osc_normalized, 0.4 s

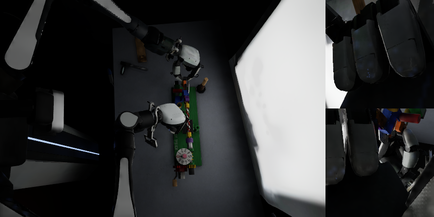R 389 19 119, -11 15 -98, -96 -26 7, 89, tips 27 131 70, 31 14 79, 22 72 5, 35 72 -11, 51 70 -24. L 500 234 89, -7 -87 -49, 100 -6 -4, 14, tips 37 -91 70, 37 -50 71, 19 -71 12, 34 -70 -2, 41 -78 -26. Camera 358 -130 866, 3 29 -96, 99 -11 0

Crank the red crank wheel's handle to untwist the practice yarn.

[0.000, 0.000, 0.000, 0.000, 0.000, 0.000, -0.99, 0.000, 0.000, 0.000, 0.000, 0.000, 0.000, 0.000, 0.000, 0.000, 0.000, 0.000, 0.000, 0.000, 0.000, 0.000, -0.002, 0.005, -0.001, -0.003, -0.006, -0.002, 0.12, -0.007, -0.059, 0.017, 0.002, 0.049, 0.018, 0.000, 0.000, 0.000, 0.000, 0.000, 0.000, 0.000, 0.000, 0.000]
